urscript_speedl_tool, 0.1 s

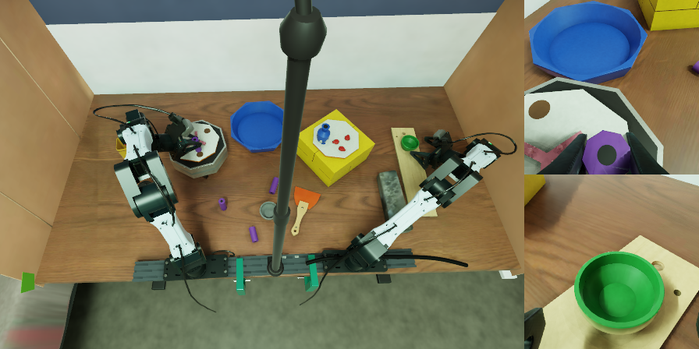R 595 937 617, -61 43 67, 74 1 67, 91. L -225 816 559, 74 53 41, 47 1 -88, 23. Camera 992, 0 88 47, 100 0 0

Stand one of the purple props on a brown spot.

speedl(in_tool([0.000, 0.000, 0.000, 0.00, 0.00, 0.00]), a=5) # right
rq_move(18) # right
speedl(in_tool([-0.012, 0.001, 0.006, 0.00, 0.00, 0.00]), a=5) # left
rq_move(235) # left
